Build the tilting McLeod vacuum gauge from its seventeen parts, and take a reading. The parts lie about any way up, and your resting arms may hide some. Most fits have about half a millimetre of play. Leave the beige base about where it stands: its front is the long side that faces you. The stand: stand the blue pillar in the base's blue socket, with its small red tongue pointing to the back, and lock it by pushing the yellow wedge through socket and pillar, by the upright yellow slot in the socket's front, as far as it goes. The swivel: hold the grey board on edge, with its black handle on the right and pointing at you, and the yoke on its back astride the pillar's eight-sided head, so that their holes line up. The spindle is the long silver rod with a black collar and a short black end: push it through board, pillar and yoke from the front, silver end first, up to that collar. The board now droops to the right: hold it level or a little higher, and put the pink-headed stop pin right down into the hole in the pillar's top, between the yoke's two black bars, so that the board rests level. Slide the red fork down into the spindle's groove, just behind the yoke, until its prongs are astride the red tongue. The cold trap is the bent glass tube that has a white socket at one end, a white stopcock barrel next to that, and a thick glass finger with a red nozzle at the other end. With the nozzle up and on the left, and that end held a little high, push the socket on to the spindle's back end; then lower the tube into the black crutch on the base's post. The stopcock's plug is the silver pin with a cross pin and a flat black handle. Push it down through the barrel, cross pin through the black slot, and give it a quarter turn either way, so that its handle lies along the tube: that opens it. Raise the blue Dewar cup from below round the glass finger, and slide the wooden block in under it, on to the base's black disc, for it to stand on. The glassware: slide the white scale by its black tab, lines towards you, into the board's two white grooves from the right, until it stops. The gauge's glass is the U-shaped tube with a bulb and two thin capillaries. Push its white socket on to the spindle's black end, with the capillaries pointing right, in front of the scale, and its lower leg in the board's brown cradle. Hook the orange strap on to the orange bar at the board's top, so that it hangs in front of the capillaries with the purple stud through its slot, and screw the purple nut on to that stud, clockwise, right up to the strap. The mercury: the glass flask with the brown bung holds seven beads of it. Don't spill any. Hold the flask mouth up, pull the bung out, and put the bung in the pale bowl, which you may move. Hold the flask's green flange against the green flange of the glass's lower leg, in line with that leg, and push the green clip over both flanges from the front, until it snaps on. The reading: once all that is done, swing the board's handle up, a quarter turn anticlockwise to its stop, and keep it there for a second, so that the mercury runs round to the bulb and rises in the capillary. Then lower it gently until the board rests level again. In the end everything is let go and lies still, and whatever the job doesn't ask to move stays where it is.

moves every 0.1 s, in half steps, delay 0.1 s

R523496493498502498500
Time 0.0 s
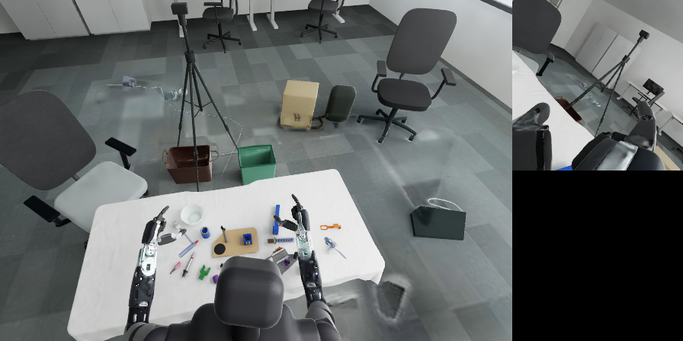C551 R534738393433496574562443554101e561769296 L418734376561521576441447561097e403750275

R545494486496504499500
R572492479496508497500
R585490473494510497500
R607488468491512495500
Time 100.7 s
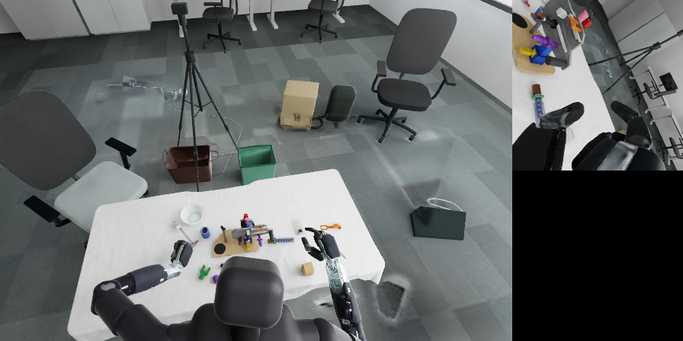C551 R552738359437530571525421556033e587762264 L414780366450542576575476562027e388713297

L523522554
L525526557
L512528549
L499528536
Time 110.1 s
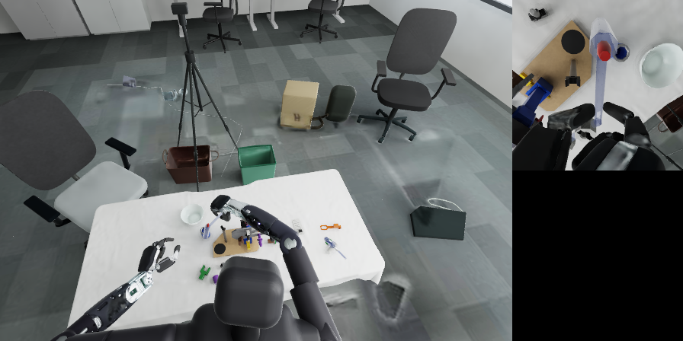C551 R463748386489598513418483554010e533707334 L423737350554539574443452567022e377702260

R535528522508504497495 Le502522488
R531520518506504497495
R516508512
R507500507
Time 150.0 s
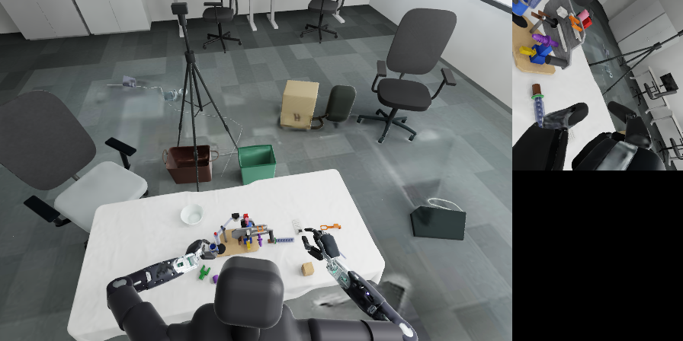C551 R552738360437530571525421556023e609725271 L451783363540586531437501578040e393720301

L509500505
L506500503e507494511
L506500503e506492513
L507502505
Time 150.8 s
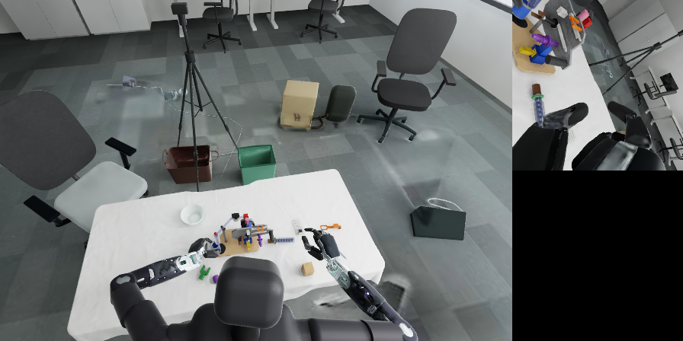C551 R552738360437530571525421556024e609725271 L454783365540586532437501578040e395720304

L506502503
L507504505
L504502503
L506502503
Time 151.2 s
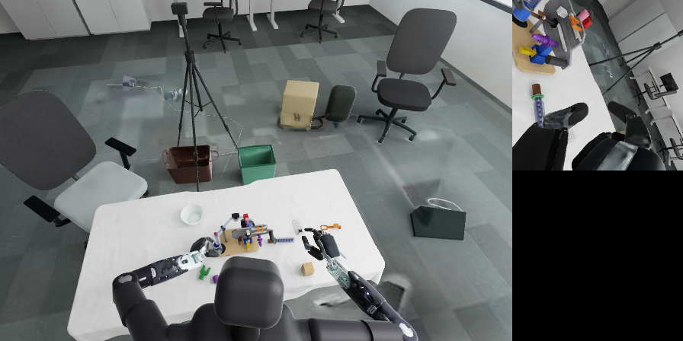C551 R552738360437530571525421556024e609725271 L455783366540586532437501578040e396721304

L508502503
L506500503
L506500503
L507500505
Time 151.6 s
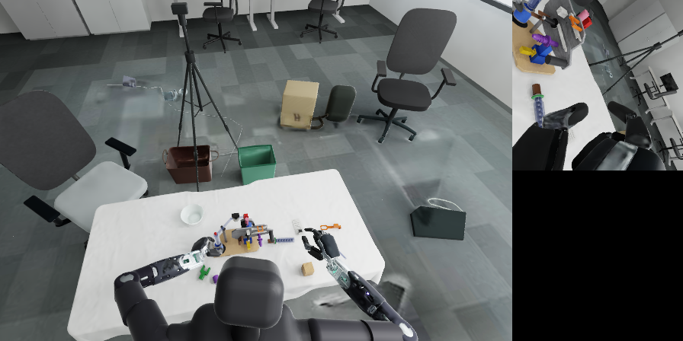C551 R552738360437530571525421556024e609725271 L457783366540586531437501578040e397721305

L506500503e507494511
L502496502e503488510
L498492500
L498492500
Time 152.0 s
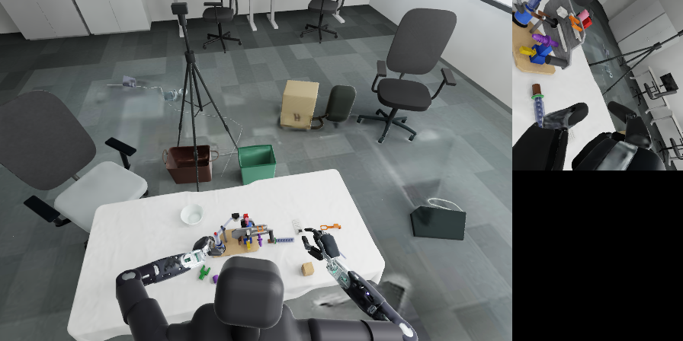C551 R552738360437530571525421556024e609725271 L458783367540586531437501578040e397720307

L498494498
L498492500
L498492500
L500492500
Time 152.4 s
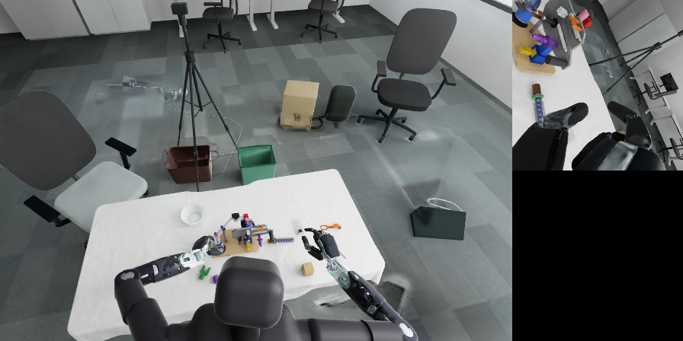C551 R552738360437530571525421556024e609725271 L458781367540586531437501578040e397719307

L498490500
L498492500
L498492500
L498490500
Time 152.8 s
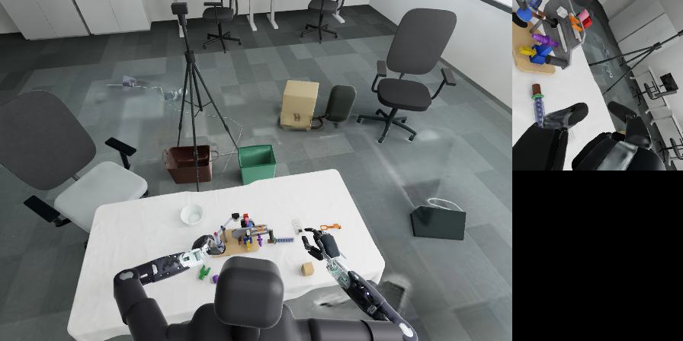C551 R552738360437530571525421556024e609725271 L458780367540586531437501578040e397719307

L498492500
L500492500
L500490500e499484506
L498492500e501484506
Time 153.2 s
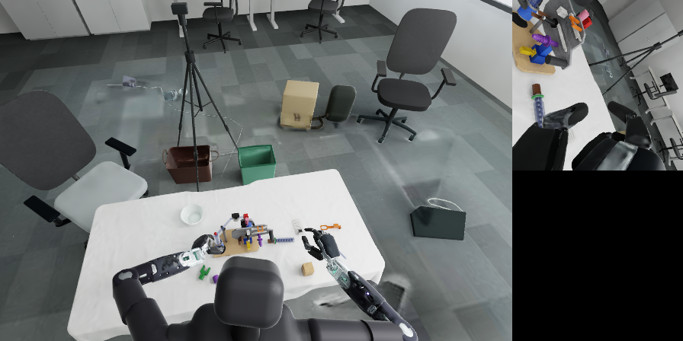C551 R552738360437530571525421556024e609725271 L458778367540586531437501578040e396718307

L498492500
L498492498
L498494498
L498492500
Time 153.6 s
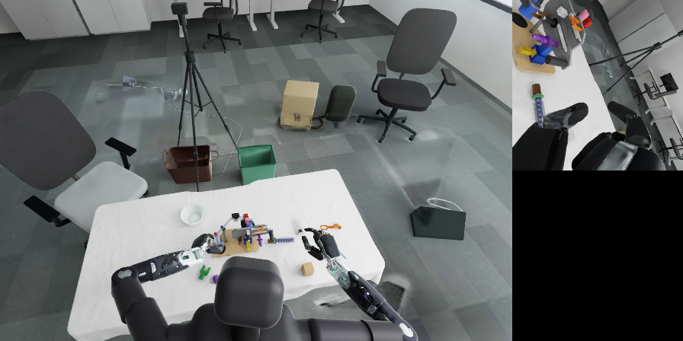C551 R552738360437530571525421556024e609725271 L458777367540586531437501578040e396715307

L498490500
L498492500
L498492500
L500490500
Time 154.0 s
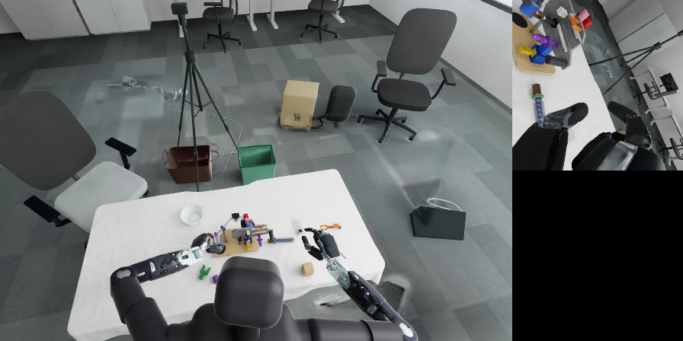C551 R552738360437530571525421556024e609725271 L458775367540586531437501578040e396715307

L500492500
L498492500e501484506
L498490500e501482506
L498492500
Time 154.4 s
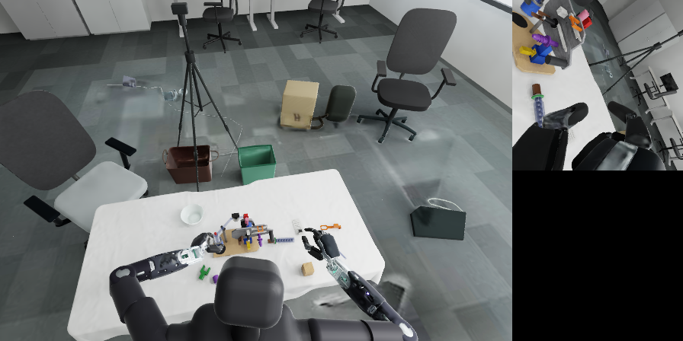C551 R552738360437530571525421556024e609725271 L458773367540586531437501578040e395713307

L498494498
L498494498
L498492498
L498492500
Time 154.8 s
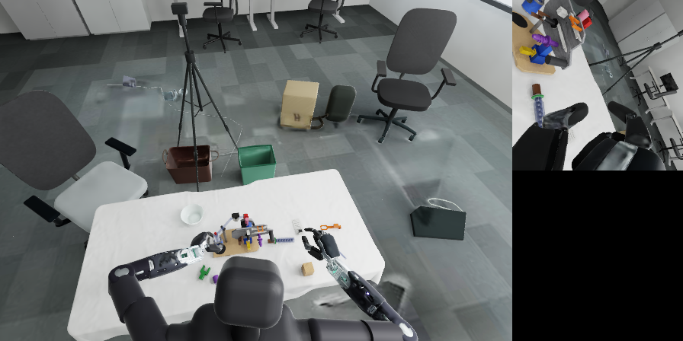C551 R552738360437530571525421556024e609725271 L458772367540586531437501578040e395711308

L498490500
L498492500
L498494500
Le502490504
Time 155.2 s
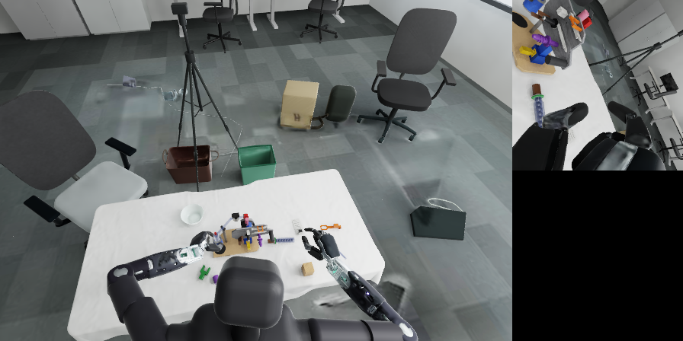C551 R552738360437530571525421556024e609725271 L458770367540586531437501578040e395711308

hold
hold
hold
hold
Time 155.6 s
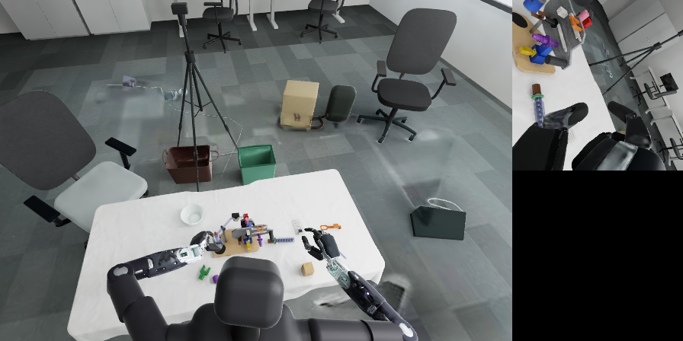C551 R552738360437530571525421556024e609725271 L458770367540586531437501578040e395710308

hold
R503510492506498487536
R506520483513496476536
R509532477518494464521
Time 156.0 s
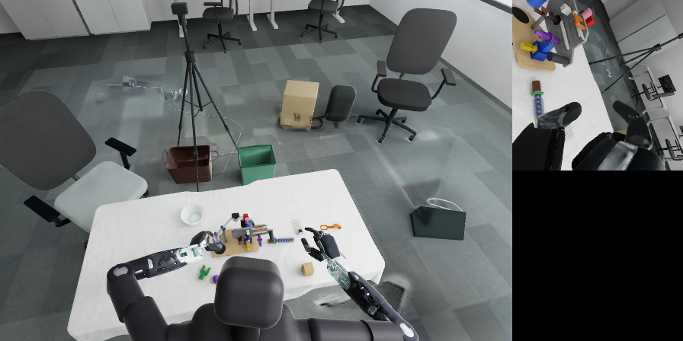C551 R552739359438531572520417553046e609724271 L458770367540586531437501578040e395709308

R511540472521494457506
R514550466524492449500
R517556462529492440500
R519558457530492436500e501482480
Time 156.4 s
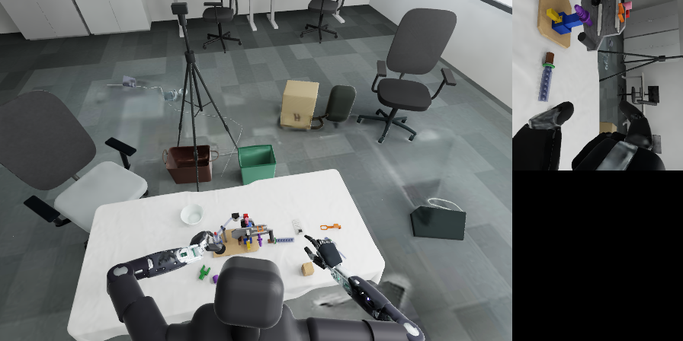C551 R554747353446537575487408536055e610717270 L458770367540586531437501578040e395709308

R517560456530490434500e501492476
R517560456530492436500
R517558456532490436500
R514558454532488436500
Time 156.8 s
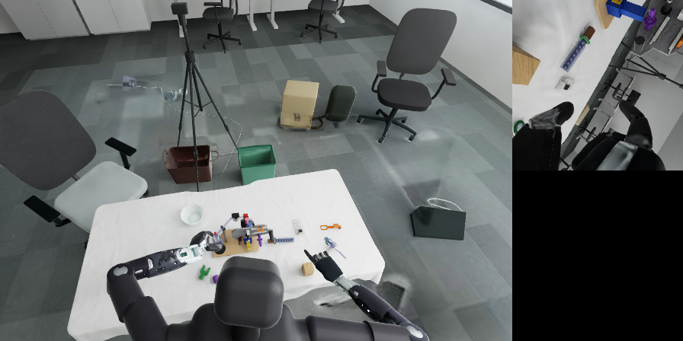C551 R558759344461541582441420512055e610713267 L458770367540586531437501578040e395709308

R515558456530488436500e499488494
R517558456530490436500e499496492
R517556456532492437500
R513552460527492444500
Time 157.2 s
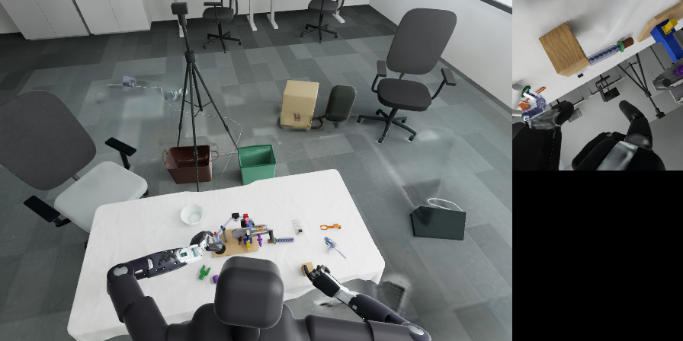C551 R561771336473535589410457489055e610711266 L458770367540586531437501578040e395709308

R512546466524492451500
R511536472521494461500
R509530477516496468500
R506516487508498483500
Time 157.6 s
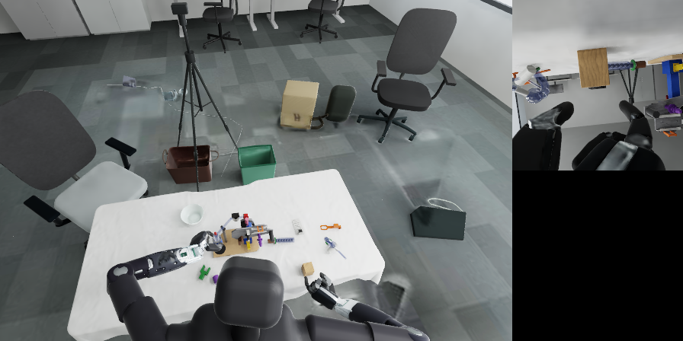C551 R563779329478527594402493480055e610712265 L458770367540586531437501578040e395709308

R501506496
Re499506492
hold
hold
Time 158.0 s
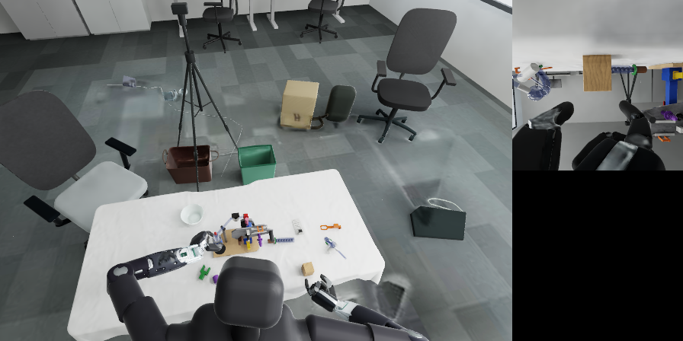C551 R563781328479526594402497479055e610714264 L458770367540586531437501578040e395709308

hold
hold
R496512513
R493522527
R491530539
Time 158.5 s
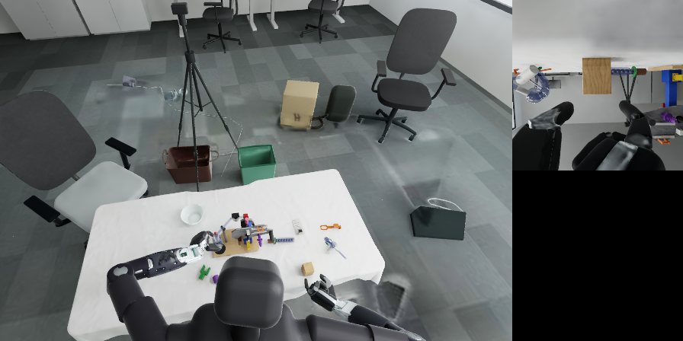C551 R563782329479527594402498479055e610717263 L458770367540586531437501578040e395709308

R490532546
R491528539
R492522533
R495518525
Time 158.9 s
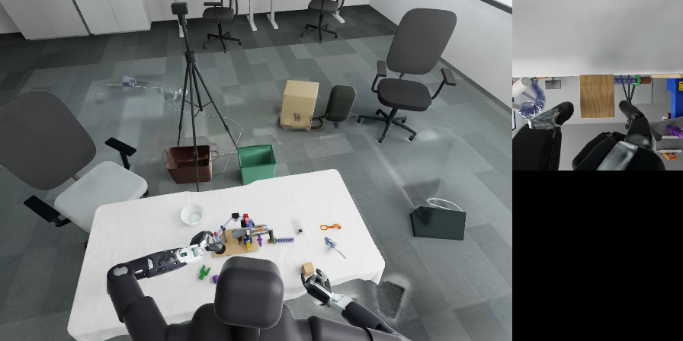C551 R561789337479526594402498479055e608729263 L458770367540586531437501578040e395709308

R497514521
R496512515
R497510510
R499506506498500500460
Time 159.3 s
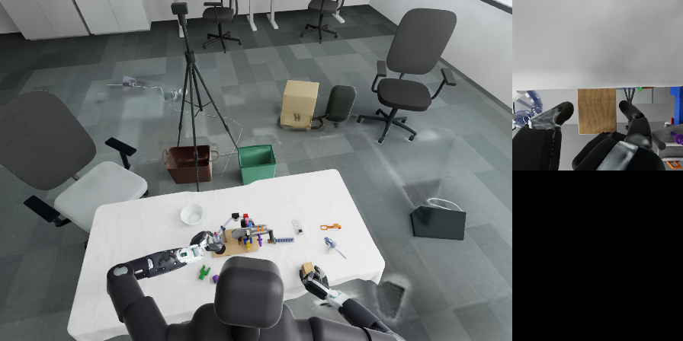C551 R560791341479526594402497479055e606734264 L458770367540586531437501578040e395709308

R500502502498500500460
R500502500500500500462
R500502500500500500464
R500502500500500500464
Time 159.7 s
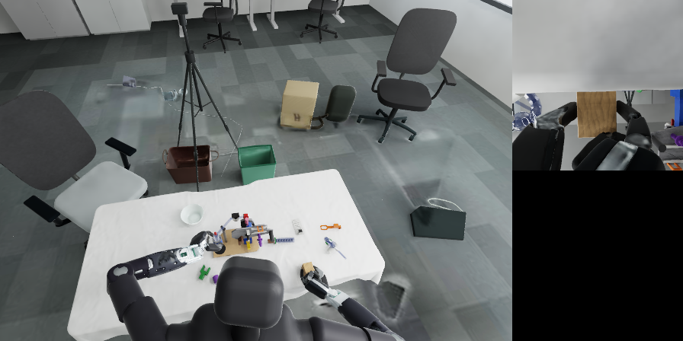C551 R560792341479526594402498479041e606734264 L458770367540586531437501578040e395709308

R500502500500500500464
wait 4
R502484498
R502468498
R490468503
R480476504
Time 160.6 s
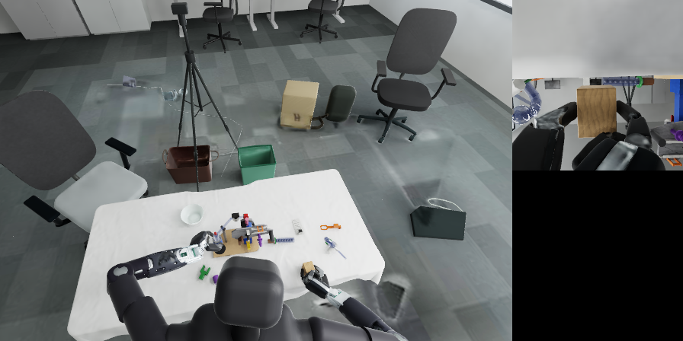C551 R560788341479527594402498479041e607732264 L458770367540586531437501578040e395709308

R460486505
R444494507500502500490
R421498512
R407498514502502502490
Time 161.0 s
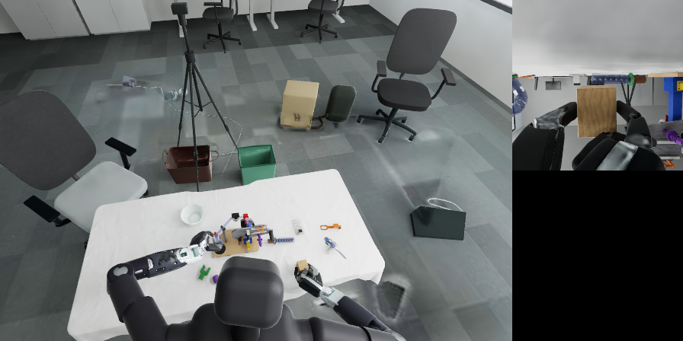C551 R551787342480528594402498480041e605736266 L458770367540586531437501578040e395709308

R389496516
R377496517502502502490e456572550
R370494520e446570565
R370496520504500501490
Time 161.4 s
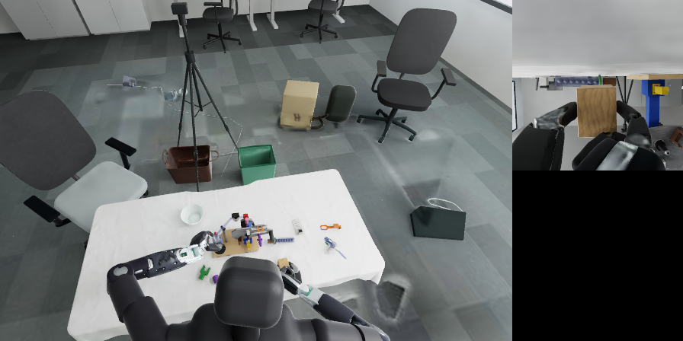C551 R529787345482528594402499482041e597750272 L458770367540586531437501578040e395709308

R370496520
R367498519502502502490e417554575
R369498518e412540584
R368496521504500500490
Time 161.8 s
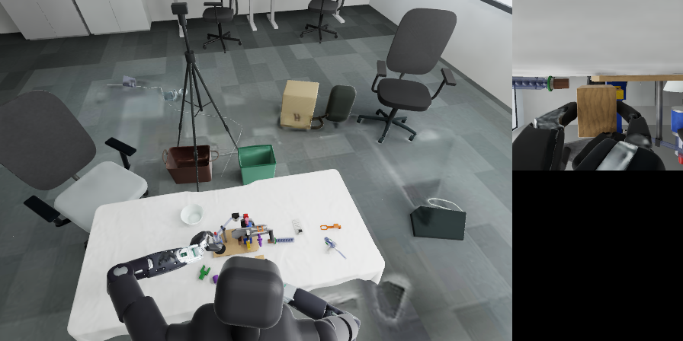C551 R503788349484527595401499484041e581763285 L458770367540586531437501578040e395709308

R373496518
R377498515e397512563
R393498515500502500490e409498564
R405494516
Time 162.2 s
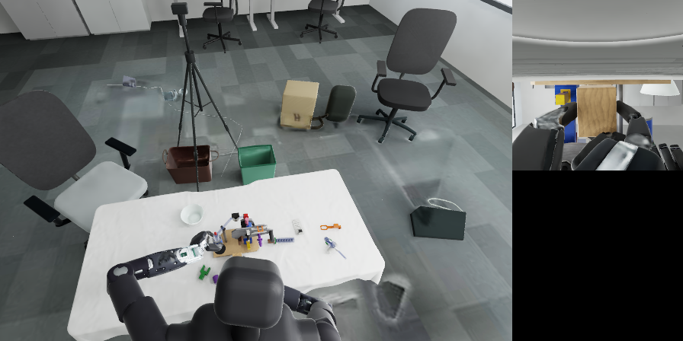C551 R478789352485526595401499485041e561768297 L458770367540586531437501578040e395709308

R423496510
R438498508502502500490e444484537
R455500508e461478539
R465498506
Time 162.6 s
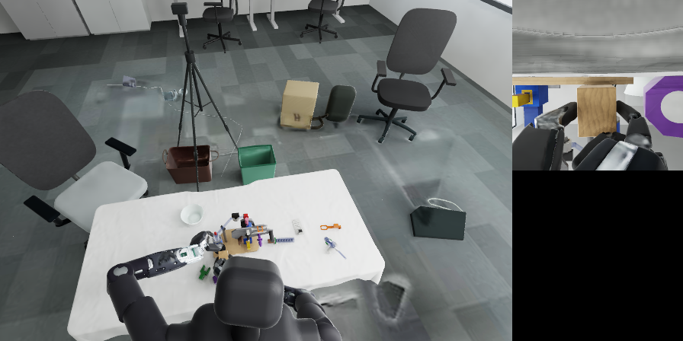C551 R464788354486526596401500486041e548767304 L458770367540586531437501578040e395709308

R482498502
R494498501
hold
hold
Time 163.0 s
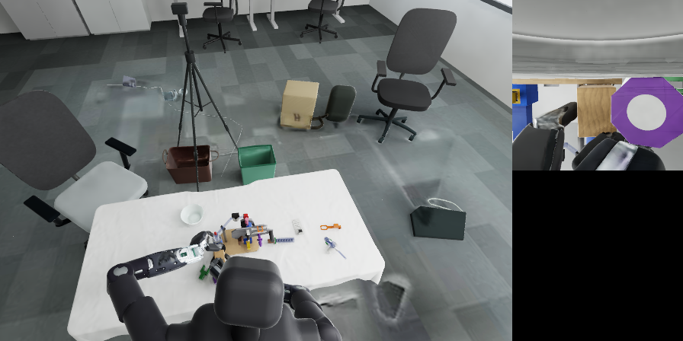C551 R460788355486525596401500486041e544765307 L458770367540586531437501578040e395709308

hold
R500500502500498502490
R498500502500498504490
R501500508
R499500510e501484522
R499500508e501482526
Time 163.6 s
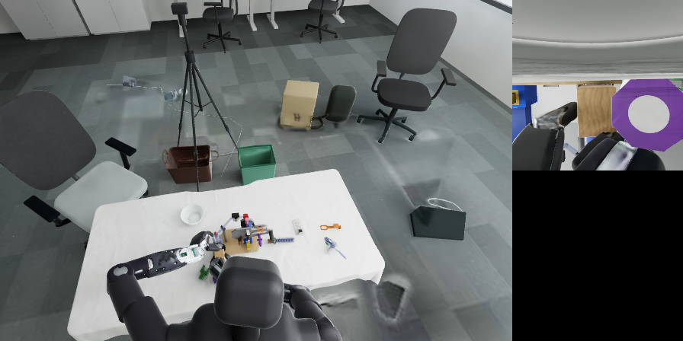C551 R460788355485525596401498485041e544765307 L458770367540586531437501578040e395709308

R499498510
R499500510
R499500506
R497498506
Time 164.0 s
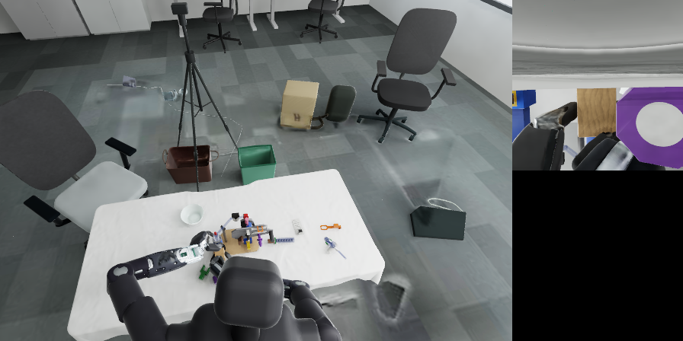C551 R460788357486525596401499485041e544763310 L458770367540586531437501578040e395709308

R497498510
R497498508
R497500508e500490512
R497500508e498488512
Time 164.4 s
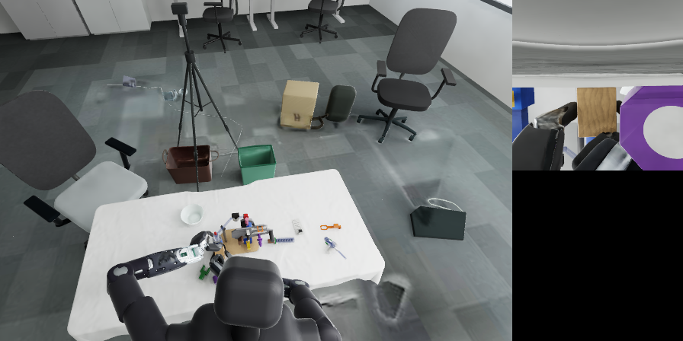C551 R460788359486525596401499485041e543762311 L458770367540586531437501578040e395709308

R499498508
R499500508
R499500510
R499500506
